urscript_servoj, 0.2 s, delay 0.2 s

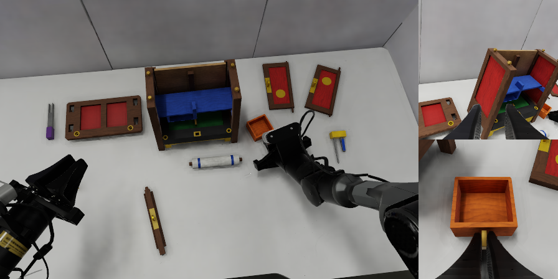R joints 17 123 -47 -4 -28 -1, 435 -173 18, 72 26 -65, 34 -94 0, 4. L joints 8 69 -24 60 -45 -57, 329 213 261, 83 -51 -22, -45 -85 26, 19. Camera 156 6 760, 37 -4 -93, -9 -100 1
servoj([0.2914, 2.1413, -0.8230, -0.0724, -0.4966, -0.0250]) # right
rq_move(244) # right
servoj([0.1356, 1.2061, -0.4222, 1.0467, -0.7926, -0.9935]) # left
rq_move(205) # left

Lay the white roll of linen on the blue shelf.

servoj([0.2942, 2.0664, -0.8205, -0.0828, -0.4144, -0.0091]) # right
rq_move(255) # right
servoj([-0.0957, 1.2491, -0.5705, 0.7942, -0.3347, -0.6402]) # left
rq_move(195) # left
